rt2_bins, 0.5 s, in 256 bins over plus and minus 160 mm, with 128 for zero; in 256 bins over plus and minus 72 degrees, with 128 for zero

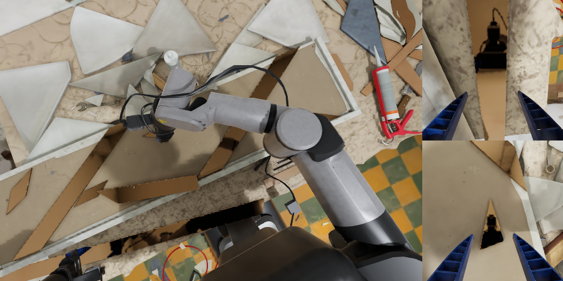R 504 76 128, 13 42 -90, 95 -31 0, 63. L 205 551 58, 0 0 -100, -97 25 0, 79. Camera 313 -40 795, 9 -5 -100, -49 -87 0

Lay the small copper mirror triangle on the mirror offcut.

0 128 129 118 126 129 127 98 128 128 128 128 128 128 55
